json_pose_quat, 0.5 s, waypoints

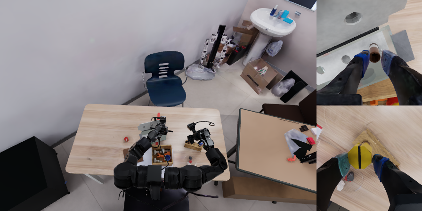R 332 -229 129, 20 25 -95, 54 -84 -10, 30. L 394 -16 114, 35 -4 -94, -13 -99 -1, 16. Camera -161 -4 1321, 54 1 -84, 4 -100 1
{"right": {"position": [0.332, -0.229, 0.129], "rotation": [0.093, -0.949, -0.270, -0.133], "gripper": 0.030}, "left": {"position": [0.394, -0.016, 0.114], "rotation": [0.008, 0.981, -0.066, 0.180], "gripper": 0.016}}

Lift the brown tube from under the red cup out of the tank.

{"right": {"position": [0.330, -0.229, 0.110], "rotation": [0.095, -0.950, -0.269, -0.129], "gripper": 0.000}, "left": {"position": [0.393, -0.016, 0.112], "rotation": [0.009, 0.982, -0.065, 0.178], "gripper": 0.000}}
